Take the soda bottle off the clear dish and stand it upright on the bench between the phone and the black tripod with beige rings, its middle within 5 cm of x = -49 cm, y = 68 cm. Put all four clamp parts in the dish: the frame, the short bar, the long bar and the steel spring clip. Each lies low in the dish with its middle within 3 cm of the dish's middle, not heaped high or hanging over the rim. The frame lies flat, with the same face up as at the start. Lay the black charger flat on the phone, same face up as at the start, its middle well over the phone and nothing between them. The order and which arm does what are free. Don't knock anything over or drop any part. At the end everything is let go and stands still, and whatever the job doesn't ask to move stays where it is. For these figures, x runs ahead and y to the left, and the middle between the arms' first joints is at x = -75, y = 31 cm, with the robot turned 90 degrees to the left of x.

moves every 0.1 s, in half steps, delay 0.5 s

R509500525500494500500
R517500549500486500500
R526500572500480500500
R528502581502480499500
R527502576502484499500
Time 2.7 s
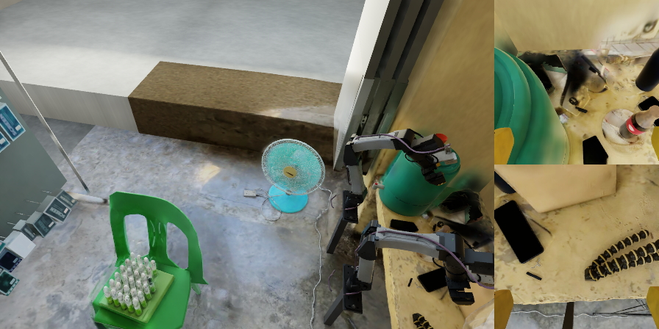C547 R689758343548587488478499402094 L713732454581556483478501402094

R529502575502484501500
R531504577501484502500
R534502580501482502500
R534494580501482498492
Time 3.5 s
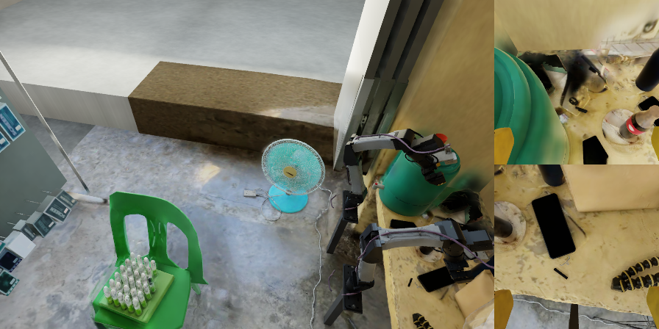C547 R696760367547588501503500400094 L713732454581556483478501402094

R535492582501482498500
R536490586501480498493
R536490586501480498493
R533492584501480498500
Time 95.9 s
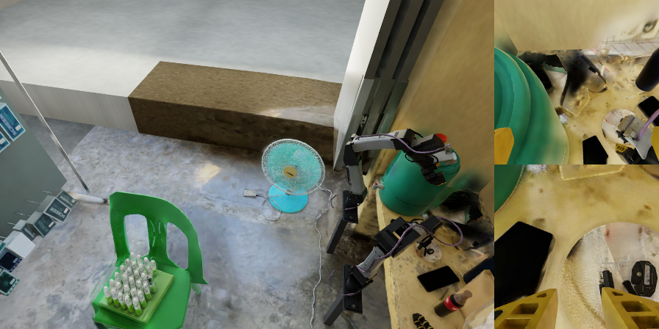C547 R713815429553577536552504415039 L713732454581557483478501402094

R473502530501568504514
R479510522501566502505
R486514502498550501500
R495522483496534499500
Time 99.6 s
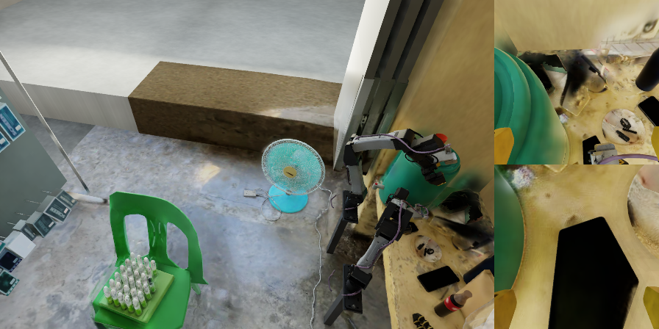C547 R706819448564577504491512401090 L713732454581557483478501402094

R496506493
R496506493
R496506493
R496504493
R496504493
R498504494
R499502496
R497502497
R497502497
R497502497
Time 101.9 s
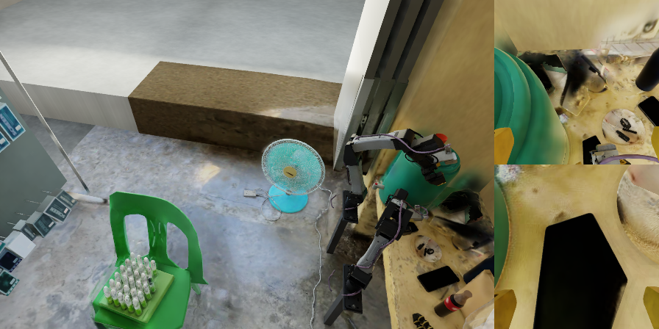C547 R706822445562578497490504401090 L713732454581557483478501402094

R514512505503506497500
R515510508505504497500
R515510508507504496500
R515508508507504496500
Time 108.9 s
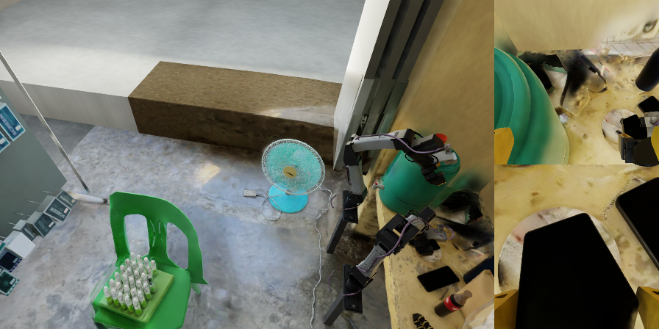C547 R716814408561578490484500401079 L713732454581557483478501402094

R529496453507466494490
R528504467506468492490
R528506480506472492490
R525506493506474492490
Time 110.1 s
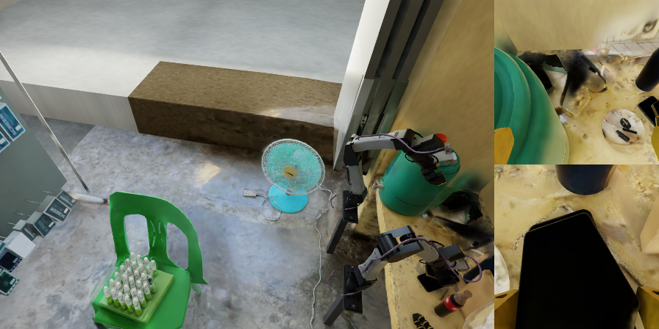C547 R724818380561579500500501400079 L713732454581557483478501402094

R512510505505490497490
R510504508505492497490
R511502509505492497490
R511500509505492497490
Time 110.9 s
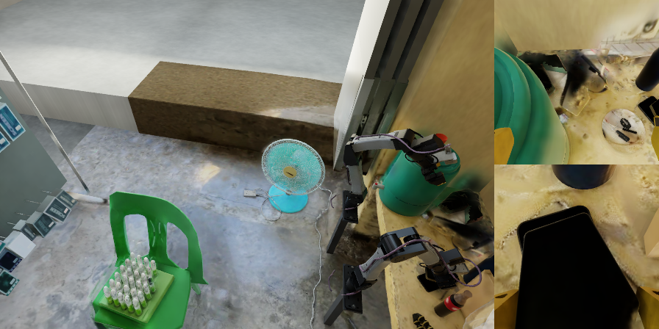C547 R725822378561579501502501400079 L713732454581557483478501402094

R508500508505492497490
R508498506503494497490
R505496505
R503498503
R503498503
hold
R502508501
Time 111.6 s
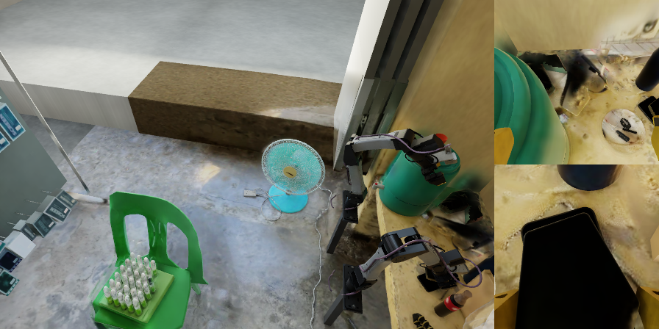C547 R726822379562578505504503400079 L713732454581557483478501402094

R502518501
R501526502
R499530502
R499524502
R502516501
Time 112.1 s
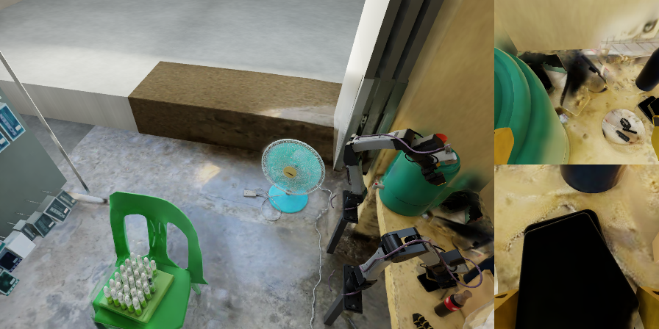C547 R726822380562578505505503400079 L713732454581557483478501402094

R502508501501500498516
R498508501502500499516
R496508501500500500514
R492512500
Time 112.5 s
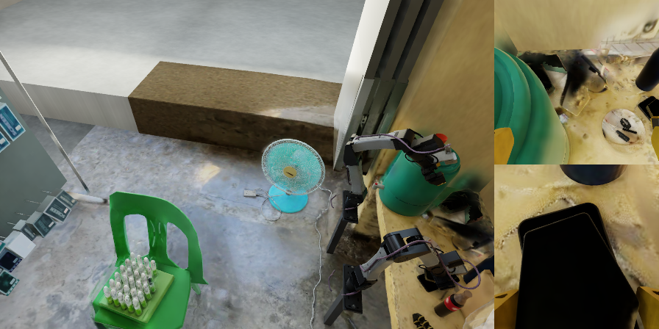C547 R726826380562578505505503400079 L713732454581557483478501402094

R488514501
R487516497500500506500
R479494497500500506500
R468474496500500506500
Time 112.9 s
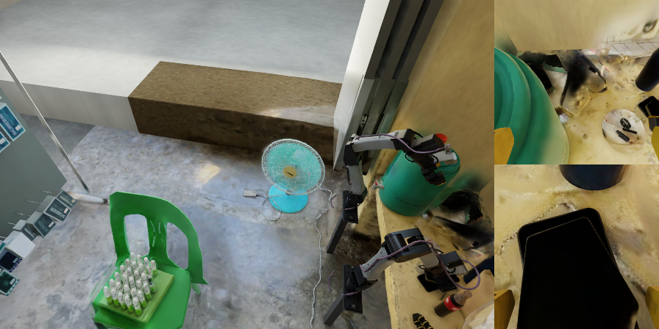C547 R728826380564576506505503400093 L713732454581557483478501402094

R452444498500500506500
R437416496
R417414493500500506500
R400428490499500511500
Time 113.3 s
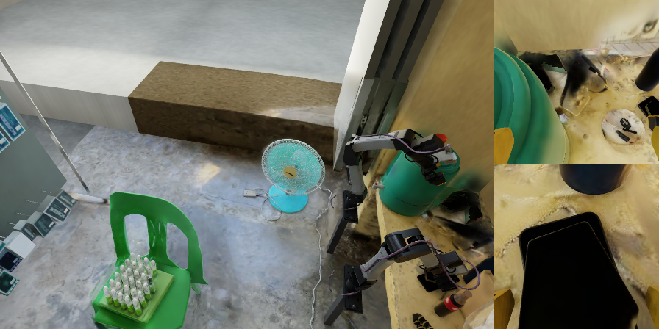C547 R728826380565576506505503400093 L713732454581557483478501402094

R390452490498500517500
R387470489499500521500
R394484489499500521500
R400488490499500519500
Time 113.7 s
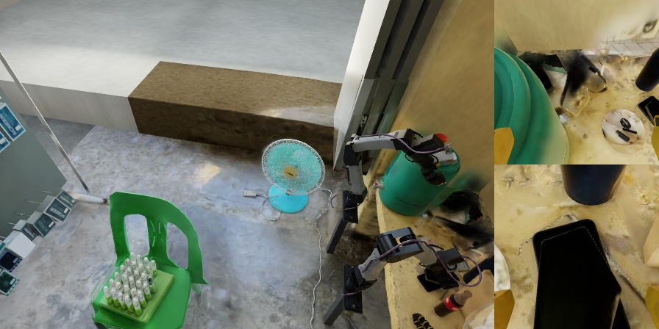C547 R724812379568573506505503400093 L713732454581557483478501402094

R426504493499500519500
R449516495498500517500
R466526497498500517500
R473524499500500515500
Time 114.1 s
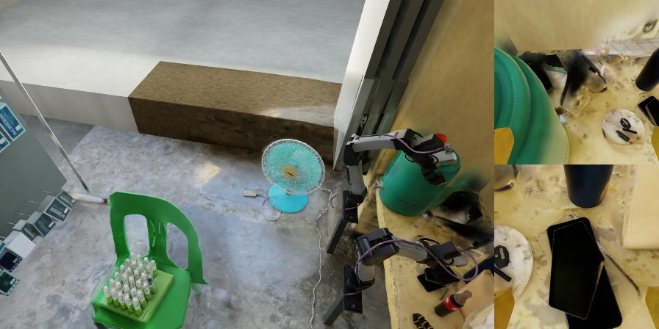C547 R711799378569572506506503400093 L713732454581557483478501402094

R477520498499500513500
R479518497499500511500
R481516499499500511500
R481516499498500509500
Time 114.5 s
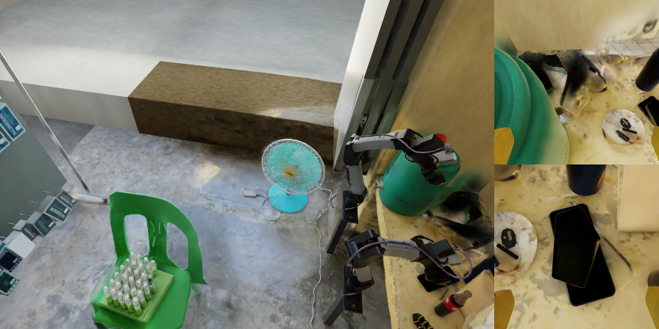C547 R705797378567574506506503400093 L713732454581557483478501402094

R481516499498500509500
R482514496500502508500
R482516496498502509500
R482516496498502509500
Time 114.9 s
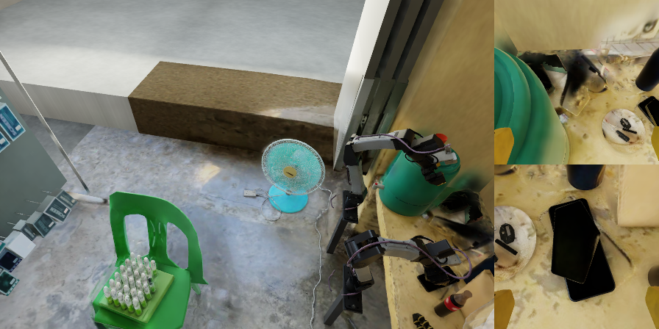C547 R704798378566575506506503400093 L713732454581557483478501402094

R482514496500500508500
R482514496500500508500
R482514496498500509500
R482514501498500509500
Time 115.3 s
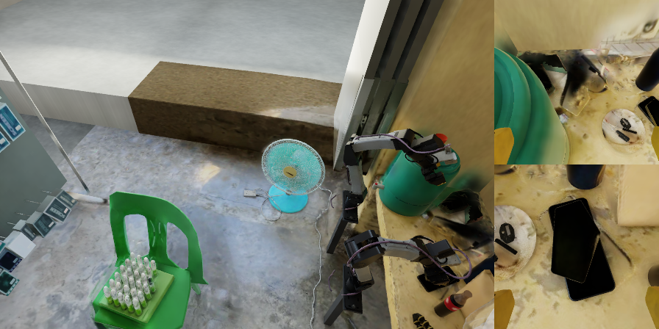C547 R704798378566575506506503400093 L713732454581557483478501402094

R481514499498500509500
R482516496498502509500
R482514496498502509500
R482514496498502509500
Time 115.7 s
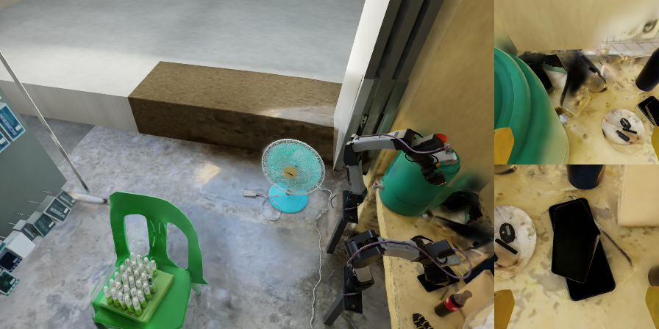C547 R704798378566575506506503400093 L713732454581557483478501402094

R482514496500502508500
R482514496500500508500
R482514496500502508500
R483514498498500509500
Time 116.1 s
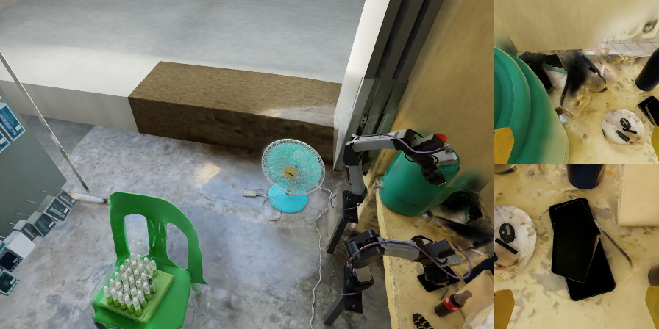C547 R704798378566575506506503400093 L713732454581557483478501402094

R484514500498500509500
R483514498498500509500
R482514496498502509500
R482514496498502509500
done
